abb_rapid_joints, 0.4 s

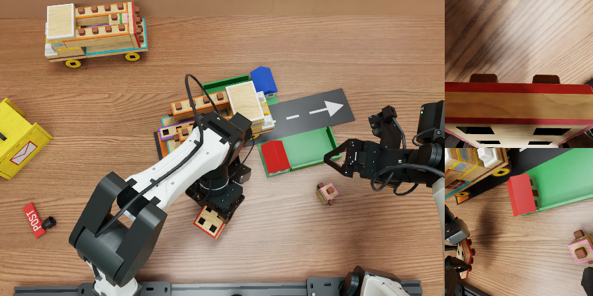R joints -13 73 63 -70 -36 -3, 247 -209 198, 29 54 -79, -3 -82 -57, 93. L joints -38 109 76 -77 17 3, 177 47 84, -42 -3 -91, -56 -78 29, 63. Camera 31 40 899, 34 -1 -94, -2 -100 0
T_ROB_R: MoveAbsJ [-13.4,73.0,62.6,-69.5,-36.0,-3.4], vmax, fine, tool0;
T_ROB_R: g_MoveTo 93.1;
T_ROB_L: MoveAbsJ [-38.0,108.9,76.1,-77.0,16.8,3.5], vmax, fine, tool0;
T_ROB_L: g_MoveTo 63.0;

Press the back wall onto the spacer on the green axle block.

T_ROB_R: MoveAbsJ [-17.7,66.6,44.5,-67.7,-75.3,0.0], vmax, fine, tool0;
T_ROB_R: g_MoveTo 93.8;
T_ROB_L: MoveAbsJ [-30.4,102.2,77.4,-69.4,41.5,38.5], vmax, fine, tool0;
T_ROB_L: g_MoveTo 22.6;
